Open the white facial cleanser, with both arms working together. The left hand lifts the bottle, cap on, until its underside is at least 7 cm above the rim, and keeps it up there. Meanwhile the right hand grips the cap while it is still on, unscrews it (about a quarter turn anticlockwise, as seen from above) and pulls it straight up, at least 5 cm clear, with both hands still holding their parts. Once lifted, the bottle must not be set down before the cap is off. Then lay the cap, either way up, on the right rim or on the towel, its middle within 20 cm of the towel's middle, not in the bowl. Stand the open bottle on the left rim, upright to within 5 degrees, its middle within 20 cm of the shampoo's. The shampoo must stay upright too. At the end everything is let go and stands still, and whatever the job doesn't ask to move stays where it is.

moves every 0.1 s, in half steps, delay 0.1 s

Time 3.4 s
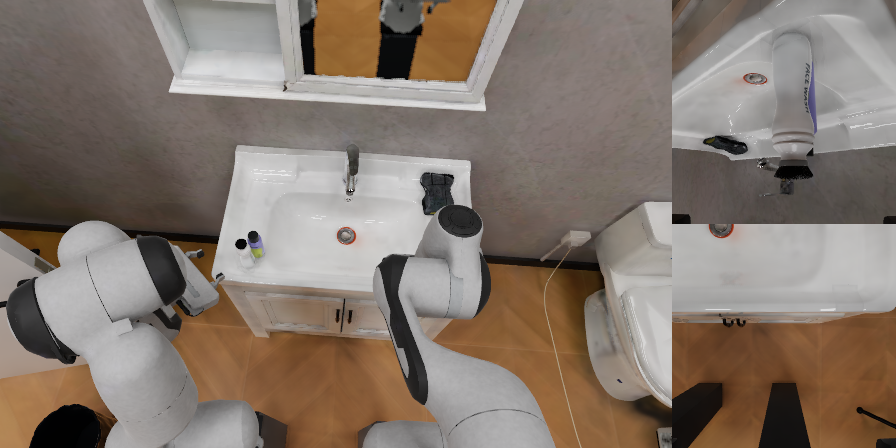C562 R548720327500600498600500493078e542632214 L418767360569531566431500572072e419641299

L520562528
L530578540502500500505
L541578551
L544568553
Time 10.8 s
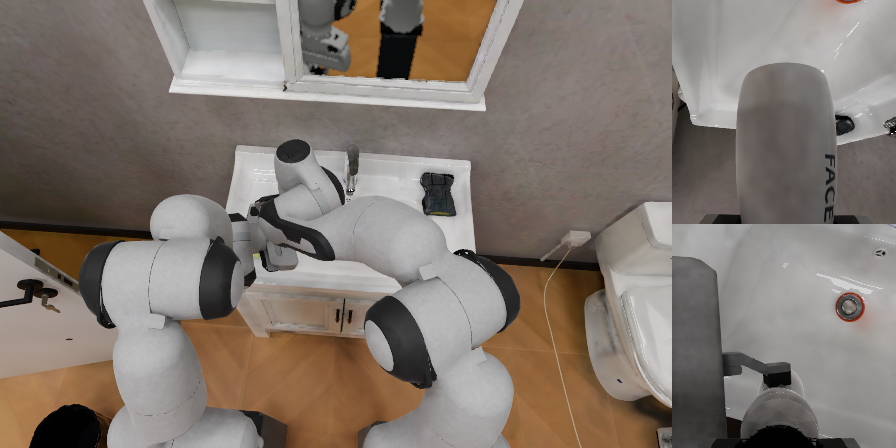C562 R478742380500600501598500521029e535639289 L481759380592531526473500596034e438643303

R502498500500440500490
R502498500500458500490
R502492500500468500490
R502488500500476500490
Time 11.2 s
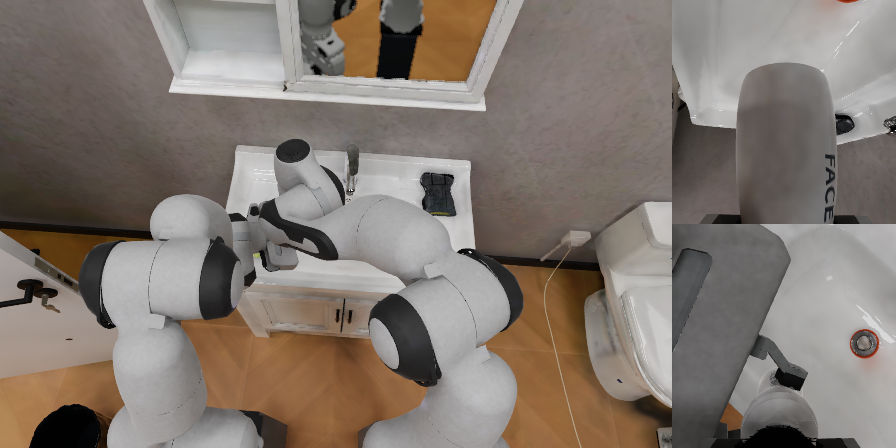C562 R478742380500600501575500566029e536639289 L481759380592531526473500596034e438643303

R502468500500488500490
R502450500
R502420498
R501408496
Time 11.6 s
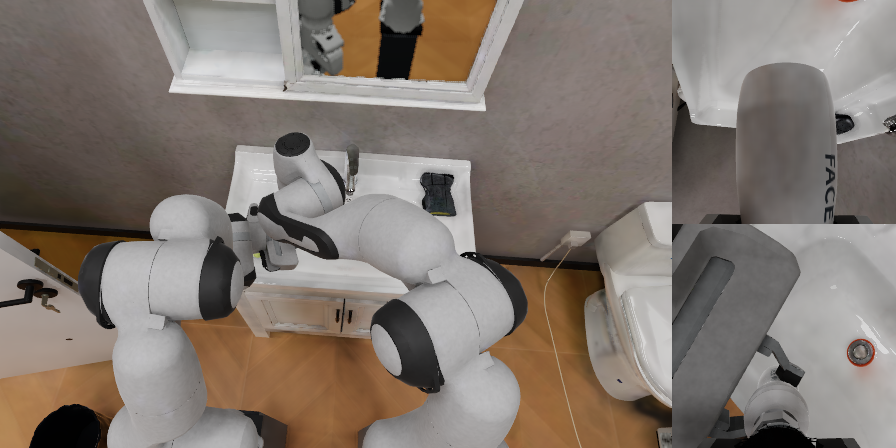C562 R478737380500600501570500572029e537638287 L481759380592530526473500596034e438642303

R499426496
R500454498
R500488498
R502496498
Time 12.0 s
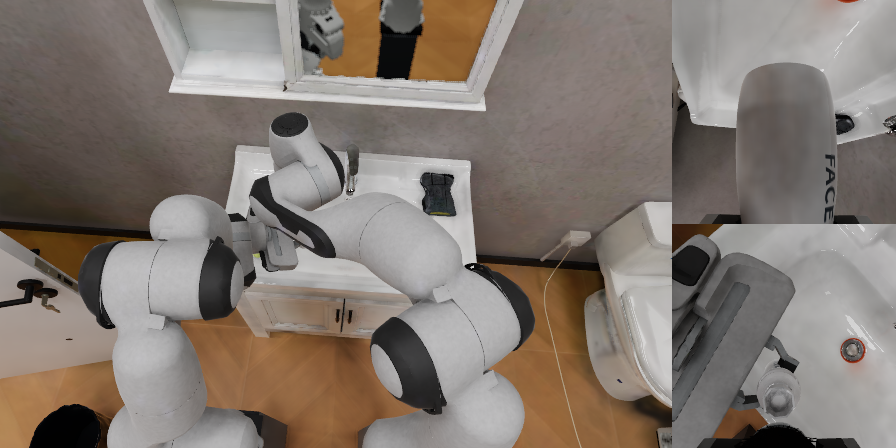C562 R478722380500600501570500572029e536634281 L481759380592530526473500596034e438643303

R500496498
R500496498
R500496498
R500496498
R500496498
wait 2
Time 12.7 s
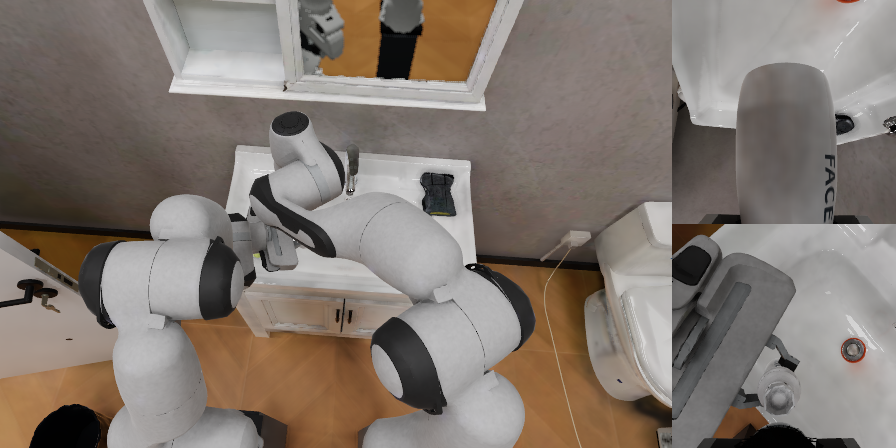C562 R478722380500600501570500572029e536634281 L481759380592531526473500596034e438643303

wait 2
R520500499 L495500507
R538502497 L488500514
R580506497 L472498530
R605512498500498500490 L459496542
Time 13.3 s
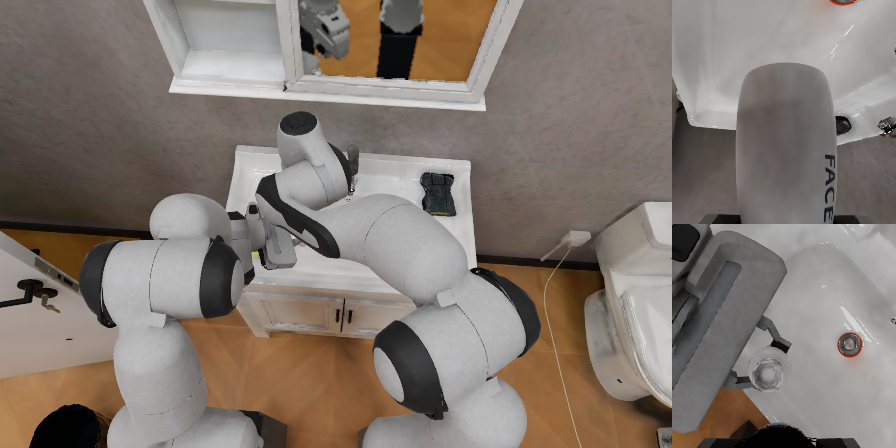C562 R482722379500600500570500572029e537634280 L480759382591531526473500596034e438643303

R626524503 L445496558
R626532507500496502490 L440500565
R623542511 L439502569
R621544516 L439502567
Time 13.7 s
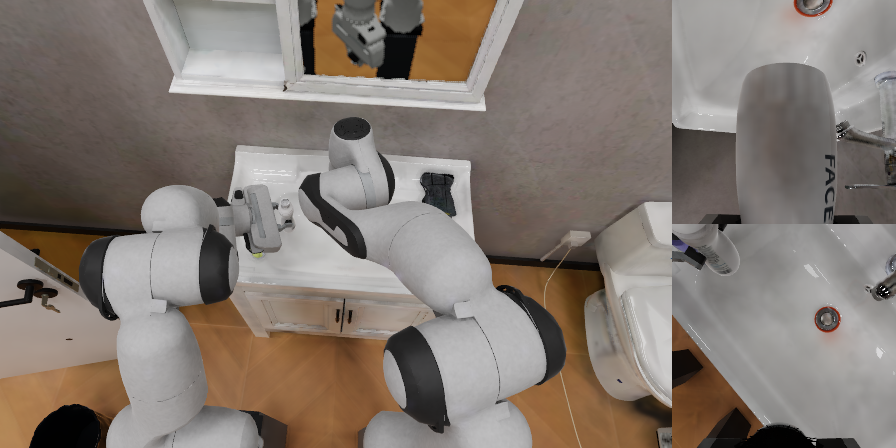C562 R510727380500600499568501573029e541631275 L467759394591531526472500596034e434648309

R616552519502498500490 L439506567
R614558523 L439508567
R612568525502496500490 L440516567
R609570528 L440520567
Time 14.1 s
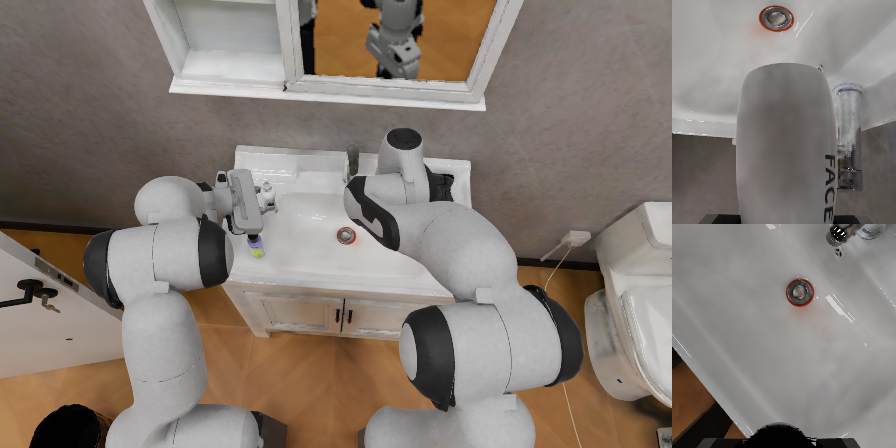C562 R536738384499600500568501574029e547633279 L454760408591531526472500596034e430657317

R603576528 L446528562
R599580531500496498490 L449534557
R595588531 L458544546
R591592534 L463548541
